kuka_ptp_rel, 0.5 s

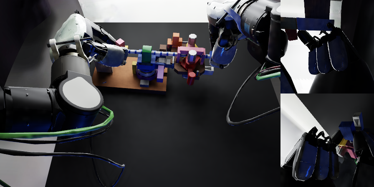R joints -16 -70 54 -81 -54 28, 480 -120 92, 12 47 -87, -99 16 -5, 20, tips 40 94 67, 43 48 72, 23 74 4, 38 72 -10, 49 71 -26. L joints 34 -72 56 104 76 -105, 505 88 106, 57 -79 -21, 82 58 3, 18, tips 34 -95 73, 34 -49 74, 17 -76 7, 31 -76 -4, 42 -80 -24. Camera 138 46 463, 56 0 -83, -4 -100 -3

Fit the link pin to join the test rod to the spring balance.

R: GRIP(0.0)
L: PTP_REL {A1 1.61, A2 3.92, A3 -3.21, A4 0.48, A5 -0.51, A6 -1.50}
L: GRIP(25.2)
